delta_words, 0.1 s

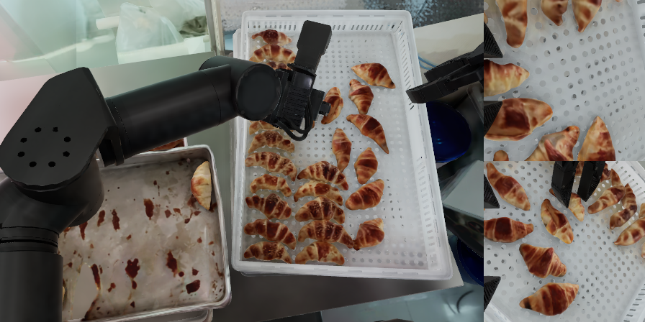R 333 562 365, -42 89 19, 71 19 68, 63. L 150 683 396, 31 85 43, 91 -13 -40, 41. Camera 921, 0 93 36, 100 0 0

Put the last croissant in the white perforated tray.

R right 0 open 1 L left 2 up 7 near 3 tipaway 0 open 1
